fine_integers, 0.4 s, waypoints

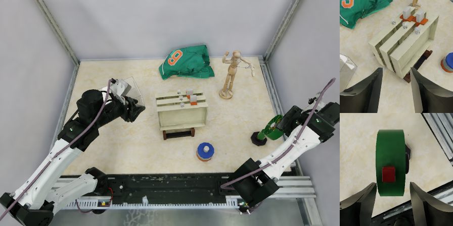R 183 -448 206, 59 -14 -79, -54 -80 -26, 48. L 250 112 300, 67 -69 -27, -70 -71 8, 39. Camera -165 -23 952, 50 2 -87, 0 -100 -3
18287,-44780,20607,-27511,9705,-9829,4848,24972,11152,30049,20202,-7589,14818,3937

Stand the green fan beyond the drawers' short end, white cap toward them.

18320,-44774,20575,-27482,9717,-9807,0,24970,11151,30037,20210,-7592,14806,4049
